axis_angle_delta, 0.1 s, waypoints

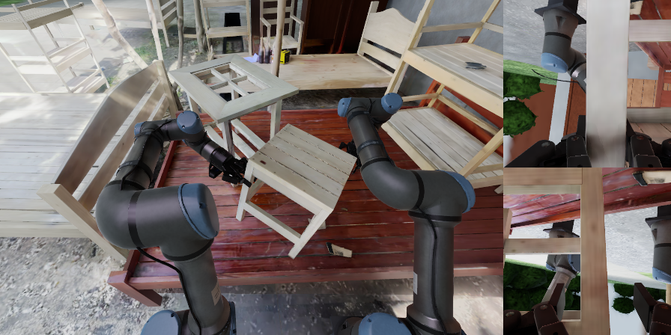R 555 -335 284, -72 56 -41, -55 -82 -15, 63. L 441 59 342, -55 -79 -28, 83 -53 -14, 30. Camera -67 33 952, 69 3 -73, 1 -100 -3

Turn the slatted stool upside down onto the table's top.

right position: -3.5 2.9 -2.0; rotation: -0.09 -1.00 -0.01 1.2; gripper: 6.3
left position: 0.0 -0.1 0.0; rotation: 0.09 0.49 0.87 0.4; gripper: 0.0
